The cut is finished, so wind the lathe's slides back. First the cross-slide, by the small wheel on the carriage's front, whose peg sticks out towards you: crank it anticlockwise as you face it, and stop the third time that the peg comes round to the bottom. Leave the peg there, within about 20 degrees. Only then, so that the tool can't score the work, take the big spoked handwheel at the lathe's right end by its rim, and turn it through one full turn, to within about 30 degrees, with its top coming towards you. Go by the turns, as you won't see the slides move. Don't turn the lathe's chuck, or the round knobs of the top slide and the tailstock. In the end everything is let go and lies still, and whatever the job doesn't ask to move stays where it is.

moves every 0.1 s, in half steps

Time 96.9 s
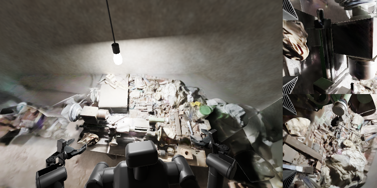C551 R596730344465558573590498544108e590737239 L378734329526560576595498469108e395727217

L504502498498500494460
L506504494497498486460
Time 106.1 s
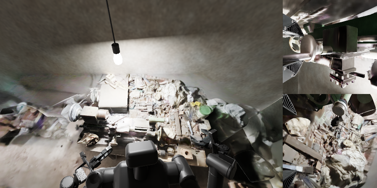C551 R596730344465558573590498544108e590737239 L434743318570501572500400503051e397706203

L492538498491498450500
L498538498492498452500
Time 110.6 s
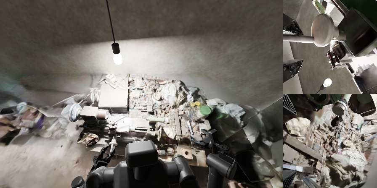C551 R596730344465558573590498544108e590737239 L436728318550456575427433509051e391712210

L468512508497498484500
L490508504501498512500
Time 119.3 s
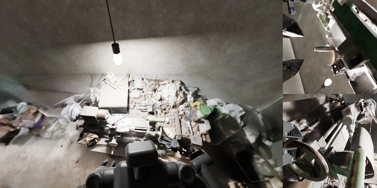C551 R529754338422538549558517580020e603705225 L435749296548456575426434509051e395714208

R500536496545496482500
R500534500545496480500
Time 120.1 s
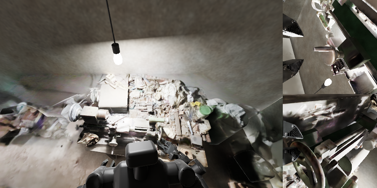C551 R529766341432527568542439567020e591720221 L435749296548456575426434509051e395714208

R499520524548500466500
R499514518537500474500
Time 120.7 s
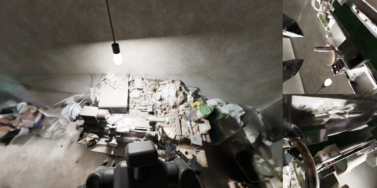C551 R530768345436521574530418549020e587726222 L435749296548456575426434509051e395714208

hold
hold
R500502500500500500527
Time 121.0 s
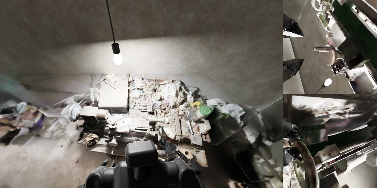C551 R530769345436521574530418549022e587726222 L435749296548456575426434509051e395714208

R504502500500500500527
R516502491490498506521
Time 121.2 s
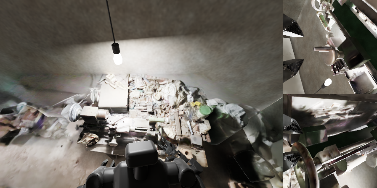C551 R530769344436521573531419550042e587725222 L435749296548456575426434509051e395714208

R525500485479498515507
R527496471459500530500
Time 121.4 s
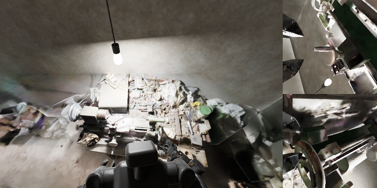C551 R533768342433523571537428559046e590722222 L435749296548456575426434509051e395714208

R522490461444502541500
R510472459430502546500
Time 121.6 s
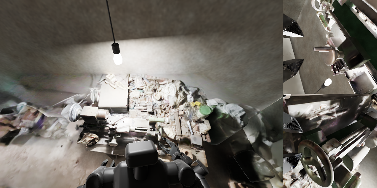C551 R535766339430527566549451572046e594715221 L435749297548456575426434509051e395714208

R500456460422504550500
R494440470418506546500
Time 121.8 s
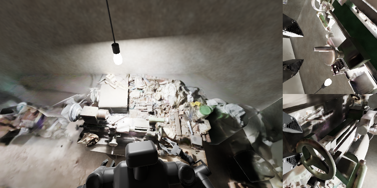C551 R535761336426532559558485580046e598707221 L435749297548456575426434509051e395714208

R497436480412508542500
R496428496410510535500
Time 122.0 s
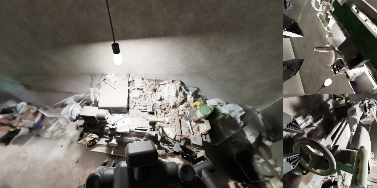C551 R535755335423537552561520577046e603699223 L435749297548456575426434509051e395714208

R501428512405512529500
R499430524405514521500e593458631
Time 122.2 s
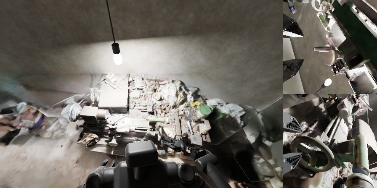C551 R536751337422542546562543565046e608695229 L435749297548456575426434509051e395714208

R495434528407514517500e592454656
R491442518426508512500e571460635
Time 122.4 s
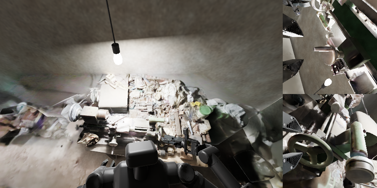C551 R537748339422548540563560550046e615692238 L435749297548456575426434509051e395714208

R485444521432506509500e559456637
R488454531436510507500e547456636
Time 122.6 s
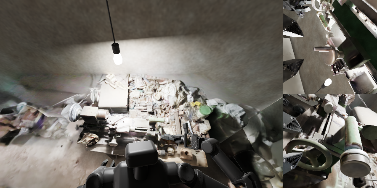C551 R536743341421553532562572533046e620689250 L435749297548456575426434509051e395714208

R488478531458508502500e527470603
R487500523480504499500e513486563
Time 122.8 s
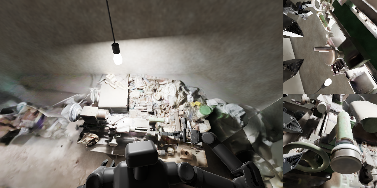C551 R534741344422556527562575522046e622686259 L435749297548456575426434509051e395714208

R483512511492500498500
R482514507
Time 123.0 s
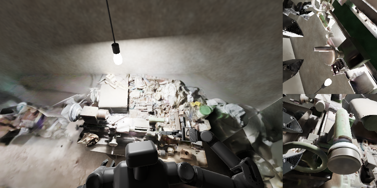C551 R533742346422557526562576521046e623686262 L435749297548456575426434509051e395714208

R486512503
R490510499
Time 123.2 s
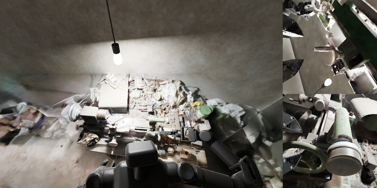C551 R532743346422557526562576520046e623686263 L435749297548456575426434509051e395714208

R492506498
R496502498
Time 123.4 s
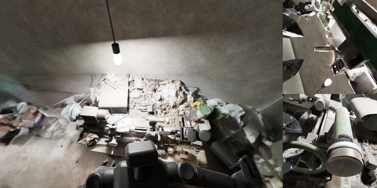C551 R531744346422557526562576520046e623686264 L435749297548456575426434509051e395714208

hold
hold
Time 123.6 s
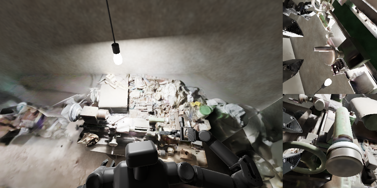C551 R531744346422557526562576520046e623686264 L435749297548456575426434509051e395714208

R500500498500500500469
R500500498500500500469
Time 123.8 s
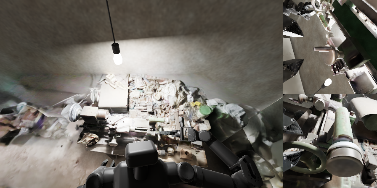C551 R531744346422557526562576520030e623686264 L435749297548456575426434509051e395714208

R498500498500500500477
R498500498500500500492
